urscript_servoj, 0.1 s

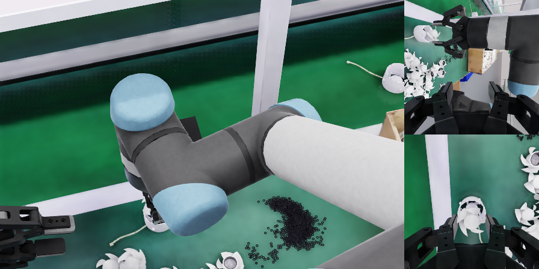R joints -167 -81 125 -136 -91 103, 415 -10 72, 3 0 -100, -100 0 -3, 41. L joints -183 -97 144 -145 -159 -8, 321 128 228, 0 -93 -37, 0 -37 93, 53. Camera -10 26 925, 52 -14 -84, -26 -97 0
servoj([-2.9198, -1.4154, 2.1855, -2.3759, -1.5796, 1.7968]) # right
rq_move(133) # right
servoj([-3.1924, -1.7003, 2.5156, -2.5259, -2.7669, -0.1483]) # left
rq_move(97) # left

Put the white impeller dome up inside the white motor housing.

servoj([-2.9163, -1.3974, 2.1960, -2.4039, -1.5996, 1.7995]) # right
rq_move(253) # right
rq_move(98) # left
